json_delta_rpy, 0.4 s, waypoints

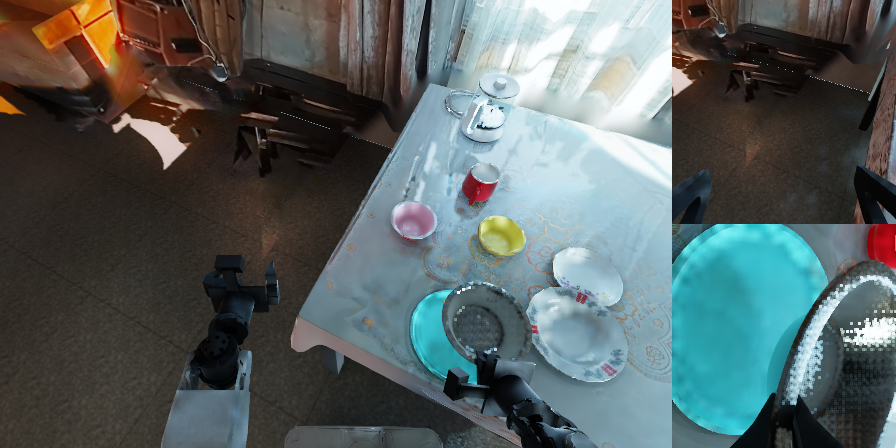R 285 -203 88, 69 8 -72, 72 -16 68, 8. L 446 253 144, 93 1 -37, 1 -100 0, 89. Base. Head 0 57. Camera 154 58 763, 54 3 -84, 1 -100 -2

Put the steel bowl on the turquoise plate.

{"right": {"position": {"x": -0.1, "y": 21.2, "z": -46.8}, "rotation": {"roll": -0.6, "pitch": -0.1, "yaw": 2.4}, "grip": 0.00}, "left": {"position": {"x": 0.0, "y": 0.0, "z": -0.1}, "rotation": {"roll": 0.0, "pitch": 0.0, "yaw": 0.1}, "grip": 1.00}}
